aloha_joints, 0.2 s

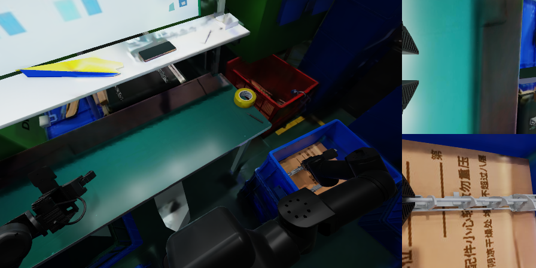R joints -62 -101 126 -91 -171 -24 -13, 123 -776 -168, 12 -47 -88, -99 5 -16, 5. L joints -92 82 -80 -118 134 40 52, 519 302 167, 64 -7 -77, 0 -100 9, 32. Camera 96 -1 864, 46 -26 -85, -49 -87 0
[-1.604, 1.435, -1.390, -2.066, 2.332, 0.698, 0.912, 0.29, -1.088, -1.757, 2.204, -1.587, -2.990, -0.411, -0.220, 0.05]

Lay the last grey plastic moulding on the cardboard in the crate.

[-1.604, 1.435, -1.390, -2.066, 2.332, 0.698, 0.912, 0.30, -1.086, -1.715, 2.240, -1.557, -3.027, -0.426, -0.183, 0.16]
